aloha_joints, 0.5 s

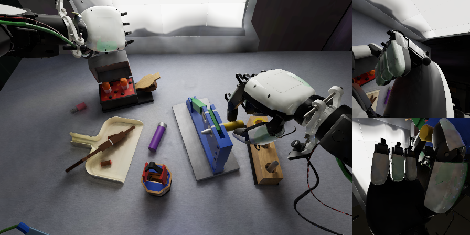R joints -41 -52 42 36 43 -82, 397 -78 130, -10 86 -50, -95 -24 -22, 16, tips 47 92 68, 47 51 70, 23 73 8, 36 71 -7, 49 71 -22. L joints 21 -79 119 89 -47 32, 657 231 143, 34 15 -93, 37 -93 -2, 24, tips 28 -98 75, 28 -46 78, 18 -73 13, 35 -70 1, 50 -70 -13. Camera 166 30 500, 57 2 -82, -2 -100 -4
[0.369, -1.372, 2.068, 1.556, -0.824, 0.563, 0.25, 0.028, -0.098, 0.075, 0.028, -0.046, 0.078, 0.018, -0.073, 0.013, 0.035, -0.070, 0.001, 0.050, -0.070, -0.013, -0.721, -0.911, 0.740, 0.623, 0.743, -1.432, 0.16, 0.047, 0.092, 0.068, 0.047, 0.051, 0.070, 0.023, 0.073, 0.008, 0.036, 0.071, -0.007, 0.049, 0.071, -0.022]

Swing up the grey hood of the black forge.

[0.429, -1.480, 2.249, 1.431, -0.870, 0.702, 0.11, 0.028, -0.098, 0.075, 0.028, -0.046, 0.078, 0.018, -0.073, 0.013, 0.035, -0.070, 0.001, 0.050, -0.070, -0.013, -0.721, -0.911, 0.740, 0.623, 0.743, -1.432, 0.00, 0.047, 0.093, 0.068, 0.047, 0.051, 0.071, 0.023, 0.073, 0.008, 0.036, 0.071, -0.007, 0.049, 0.071, -0.022]
